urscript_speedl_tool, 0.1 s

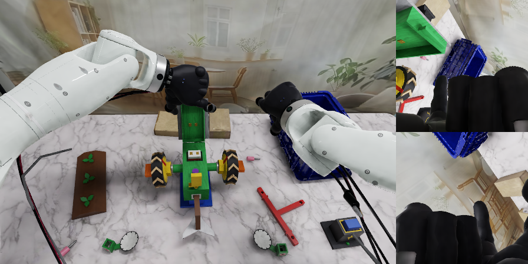R 209 455 480, 8 95 31, 11 31 -95, 53, tips -31 -122 202, -17 -187 199, -30 -137 94, -13 -136 82, 2 -128 80. L -15 423 514, -6 88 48, 99 -1 14, 79, tips -65 115 192, -53 210 188, -29 139 86, -18 136 76, 1 130 70. Camera 715, 0 73 68, 100 0 0

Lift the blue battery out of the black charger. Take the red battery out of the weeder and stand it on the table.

speedl(in_tool([0.095, 0.124, 0.054, 0.15, 0.08, 0.59]), a=5) # right
rq_move(99) # right
set_thumb([0.000, 0.000, 0.000]) # right
set_index([0.000, 0.000, 0.000]) # right
set_middle([0.000, 0.000, 0.000]) # right
set_ring([0.000, 0.000, 0.000]) # right
set_little([0.000, 0.000, 0.000]) # right
speedl(in_tool([-0.053, 0.006, -0.003, 0.16, -0.21, -0.31]), a=5) # left
rq_move(77) # left
set_thumb([0.030, 0.030, 0.001]) # left
set_index([0.033, -0.032, 0.000]) # left
set_middle([0.000, 0.000, 0.000]) # left
set_ring([0.000, 0.000, 0.000]) # left
set_little([0.000, 0.000, 0.000]) # left
